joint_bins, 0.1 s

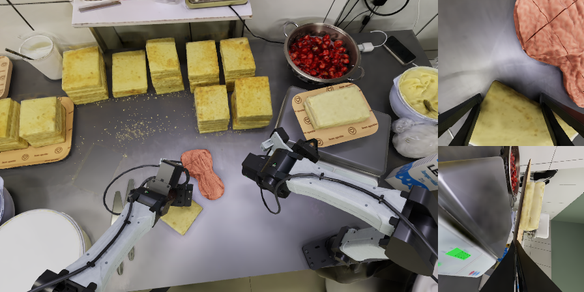R joints 37 96 67 -83 73 21, 291 -325 197, 48 -83 -27, 16 -22 96, 2. L joints -40 111 70 -32 -5 -15, 327 91 15, 28 -12 -95, -40 -91 -1, 94. Camera 142 4 798, 34 -13 -93, -31 -95 1

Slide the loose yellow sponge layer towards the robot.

123 128 128 129 128 127 0 122 123 121 129 126 122 241
